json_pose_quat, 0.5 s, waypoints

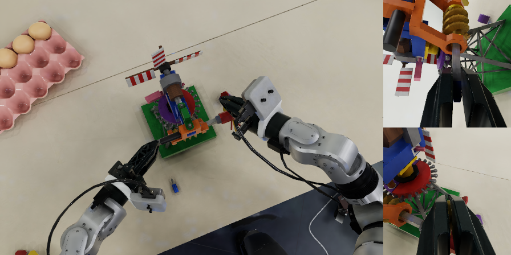R 356 -89 140, 77 51 -39, 51 -85 -11, 2. L 327 61 108, 56 -82 -13, -25 -1 -97, 8. Camera 141 53 829, 26 -9 -96, -33 -94 0
{"right": {"position": [0.356, -0.089, 0.140], "rotation": [0.189, -0.812, -0.193, -0.518], "gripper": 0.002}, "left": {"position": [0.327, 0.061, 0.108], "rotation": [0.123, -0.299, 0.691, -0.646], "gripper": 0.008}}

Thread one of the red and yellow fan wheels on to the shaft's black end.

{"right": {"position": [0.355, -0.092, 0.141], "rotation": [0.191, -0.811, -0.192, -0.518], "gripper": 0.000}, "left": {"position": [0.324, 0.059, 0.110], "rotation": [0.121, -0.294, 0.692, -0.648], "gripper": 0.000}}
